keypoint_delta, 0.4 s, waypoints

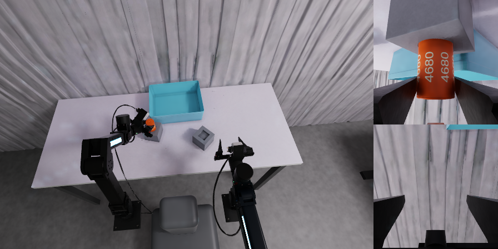R 177 814 405, -12 2 99, -99 -2 -12, 84. L -228 942 575, 51 58 64, -78 1 62, 46. Camera 1072, -2 86 52, 100 2 0

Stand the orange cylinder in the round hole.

L500499500509500492490500507
